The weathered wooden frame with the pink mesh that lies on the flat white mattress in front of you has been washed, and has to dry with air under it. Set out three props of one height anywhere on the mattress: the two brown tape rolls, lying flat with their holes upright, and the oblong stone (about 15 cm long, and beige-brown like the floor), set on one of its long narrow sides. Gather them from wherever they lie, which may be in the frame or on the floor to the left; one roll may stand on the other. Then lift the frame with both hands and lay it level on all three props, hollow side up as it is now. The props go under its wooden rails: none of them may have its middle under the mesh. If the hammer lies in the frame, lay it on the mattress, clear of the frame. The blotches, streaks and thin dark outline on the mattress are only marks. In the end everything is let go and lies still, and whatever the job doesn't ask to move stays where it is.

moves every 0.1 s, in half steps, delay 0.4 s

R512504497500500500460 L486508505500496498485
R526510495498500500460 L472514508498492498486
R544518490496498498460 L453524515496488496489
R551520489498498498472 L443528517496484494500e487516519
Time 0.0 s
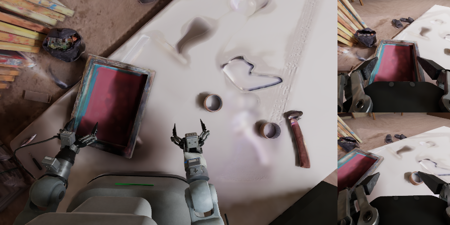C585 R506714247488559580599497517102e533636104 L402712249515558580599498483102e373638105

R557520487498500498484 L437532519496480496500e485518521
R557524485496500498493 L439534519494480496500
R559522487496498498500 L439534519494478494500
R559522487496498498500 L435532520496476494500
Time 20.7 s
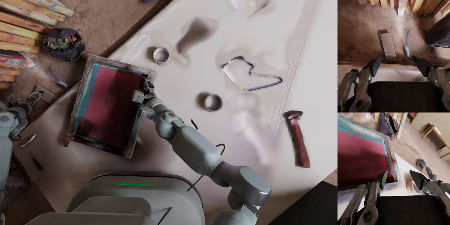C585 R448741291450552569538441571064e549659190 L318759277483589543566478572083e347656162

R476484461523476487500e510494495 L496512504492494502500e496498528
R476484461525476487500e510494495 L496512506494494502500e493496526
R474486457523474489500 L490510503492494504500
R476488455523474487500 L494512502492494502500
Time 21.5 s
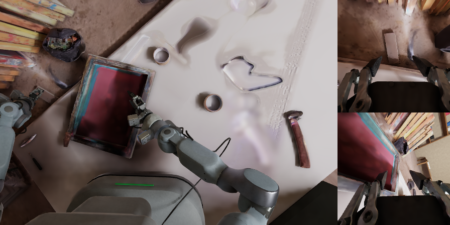C585 R438737273434540563499415553064e555656190 L315762278476592532560488579083e346656172

R472482455523476487500 L490512503492494504500
R471482451523474487500 L492512502492494504500
R474484455521476489500 L494512506494494502500
R483490473514486493500 L494508502
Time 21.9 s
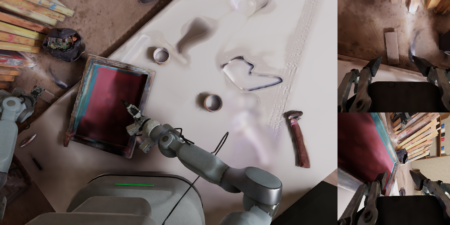C585 R433734264427537557482408536064e557654192 L315764279473592527557492582083e348657177

R487492477510490495500 L496508500496496502500
R485490477512490495500 L496508500
R487492477510490495500 L500508502e497494516
R491494486506494496500 L496504500498498500500e493492512
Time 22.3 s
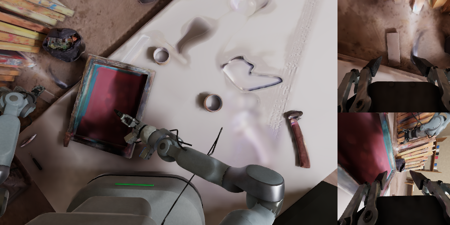C585 R428732255421535551471406519064e558652194 L314766280471593523554496584083e349658182

R494494492506496498500 L494502500
R491492490506496498500 L496502502
R491494488504494498500 L496504500498498502500
R491492488504494498500 L498504500
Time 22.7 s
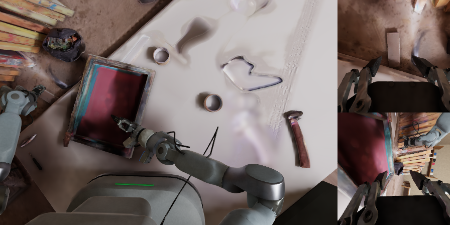C585 R426730251420535548467406512064e558652195 L313768280470593521553498585083e350658184

R496496496e500502492
R494496494504498500500e500504492 L498504500
R494494494504498500500 L498504500498498500500
R494494496
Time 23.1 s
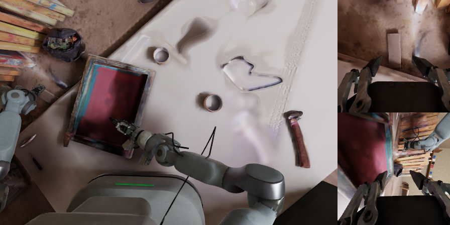C585 R425730248418535546465407507064e558651195 L313768281469593520552499585083e349657185

R496496498
R498498502
R498498502
R498498502
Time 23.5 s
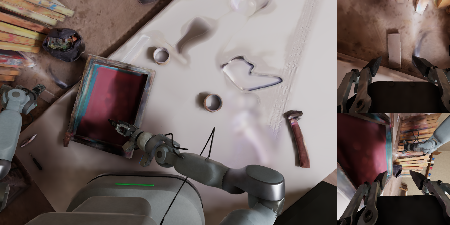C585 R424729247418534546464407505064e558652195 L312768281469593519552500586083e350657186

R498498502
R498498502
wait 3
L496516500
L492532500
L488550497
L486554495498496500500
L488538493
L490530499
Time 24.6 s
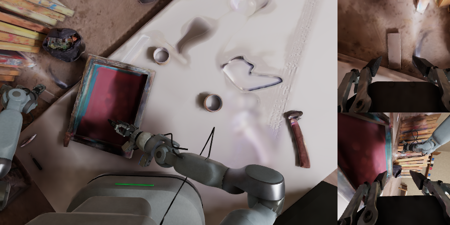C585 R424729247418534546464407505064e558652195 L312771281469593519552500586083e351658188

L490530501
L496530498
L494518498
L494514500
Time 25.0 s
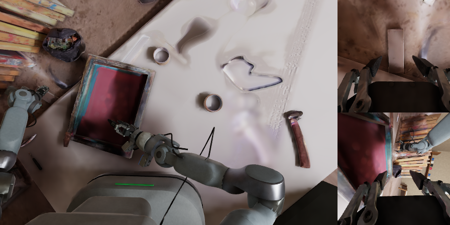C585 R424729247418534546464407505064e558652195 L310780281469593518550500586083e355658195

L496514502
L498516500
L496516500
L496508500
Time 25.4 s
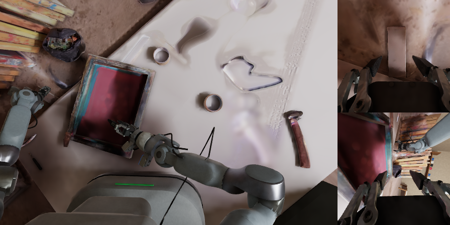C585 R424729247418534546464407505064e558652195 L309784281469593518550500586083e357658200

L496508500
L496512502
L498508500
L496502498
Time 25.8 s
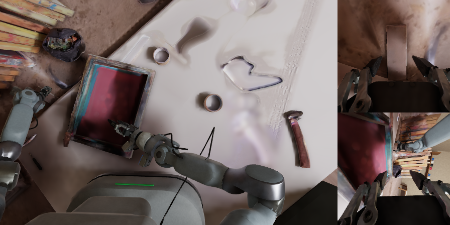C585 R424729247418534546464407505064e558652195 L309787281469593518550500586083e359657203

L496500500
hold
hold
hold
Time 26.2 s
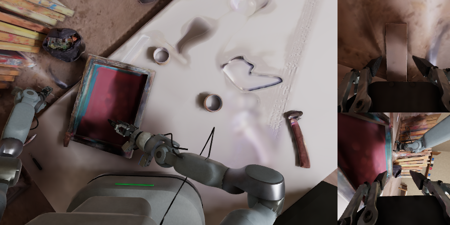C585 R424729247418534546464407505064e558652195 L309788281469593518550500586083e360657206

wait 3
L500500500500500500460
L500500500500500500460
L500500500500500500461
L500500500500500500480
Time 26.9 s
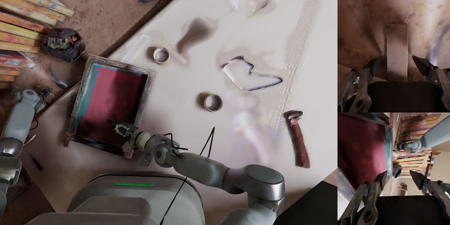C585 R424729247418534546464407505064e558652195 L309788281469593518550500587083e360657206

L500500500500500500484
L500500500500500500484
L500500500500500500484
R498500502 L496484502
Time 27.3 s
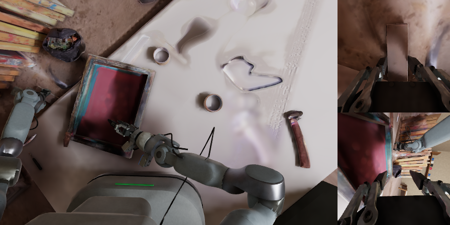C585 R424729247418534546464407505064e558652195 L309788281469593518550500587050e360657205

R496502502 L492468506
R492502504 L483444517
R492504506 L481432525
R490504507 L484426529
R492506506 L483424527504504500490
R492504508 L495428522506514498490
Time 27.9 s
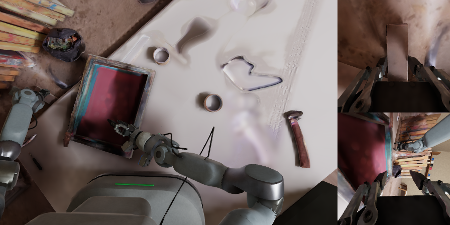C585 R423729247418534546464407505064e557652195 L308784281469594516550502587050e357657201

R492504508 L505430516506524498490
R491504511 L532448500506530498490
R490504509 L554460493506532498490
R492504508 L571472488506536496490
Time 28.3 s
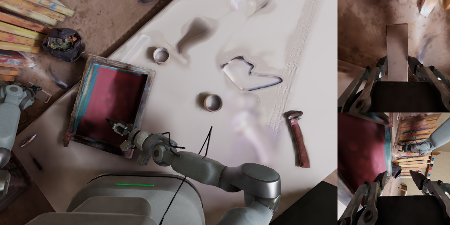C585 R421730248418534546464407505064e556653196 L305770285471594519553499585050e350655193

R492506508 L569474488508538496490e451462447
R492506508 L565476484508538496490e445452455
R492504508 L563480483506540498490
R492504508 L567484484508540496490
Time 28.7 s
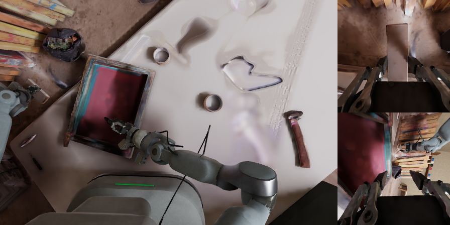C585 R419730250418534546464407504064e554654197 L317762283480593530573494568050e340650180

R492504508 L565484484508540496490
R492504508 L559484483506540496490
R490506509 L559482485506538496490e464450496
R490506509 L557482485508538496490e466452502
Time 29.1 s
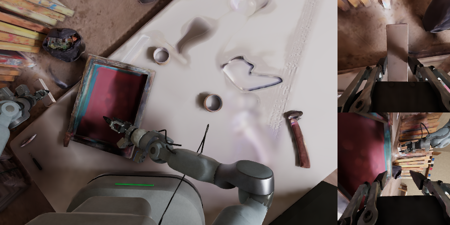C585 R417731251418534546464407504064e552655198 L328759280491592538587489548050e333643173

R492504508 L557484485508540496490
R492504508 L557486485506538496490
R492504508 L555486485506538496490
R492506508 L555484487508538496490
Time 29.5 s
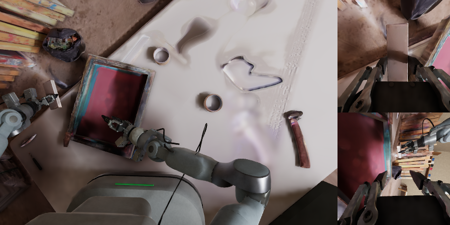C585 R415732252418534546464407504064e550656198 L340756277505590543596484522050e327636171

R492506508 L553482489508538496490
R490504507 L555482489508538496490
R490504507 L556482491508538496490
R492506508 L557482489508538494490
